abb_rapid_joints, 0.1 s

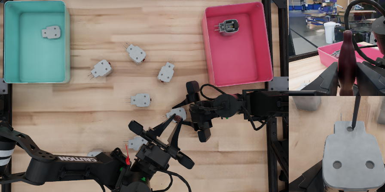R joints 2 102 15 52 -9 -6, -38 -119 22, -18 81 -56, 98 22 1, 42. L joints -22 137 87 49 -78 -2, -44 -88 168, 82 -57 0, -57 -82 1, 16. Camera -3 3 700, 4 -2 -100, -1 -100 2
T_ROB_R: MoveAbsJ [1.7,101.7,14.6,51.9,-8.7,-6.4], vmax, fine, tool0;
T_ROB_R: g_MoveTo 41.6;
T_ROB_L: MoveAbsJ [-22.0,137.3,87.3,49.1,-77.8,-1.5], vmax, fine, tool0;
T_ROB_L: g_MoveTo 16.4;

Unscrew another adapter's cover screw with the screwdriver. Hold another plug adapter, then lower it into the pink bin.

T_ROB_R: g_MoveTo 34.6;
T_ROB_L: MoveAbsJ [-22.1,137.6,88.4,47.2,-79.0,-2.2], vmax, fine, tool0;
T_ROB_L: g_MoveTo 9.6;
